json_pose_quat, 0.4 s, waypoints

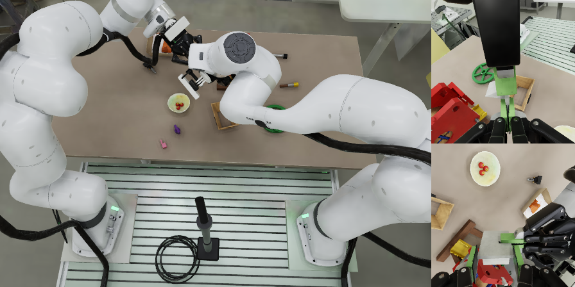R 404 23 225, 44 24 -87, 56 68 47, 51. L 432 44 201, -56 -68 -47, -70 69 -16, 6. Camera -204 -17 1076, 38 0 -92, 4 -100 1
{"right": {"position": [0.404, 0.023, 0.225], "rotation": [0.168, 0.348, 0.901, 0.197], "gripper": 0.051}, "left": {"position": [0.432, 0.044, 0.201], "rotation": [0.442, 0.292, -0.807, 0.261], "gripper": 0.006}}

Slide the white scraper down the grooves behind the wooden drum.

{"right": {"rotation": [0.169, 0.348, 0.901, 0.197], "gripper": 0.008}, "left": {"gripper": 0.000}}
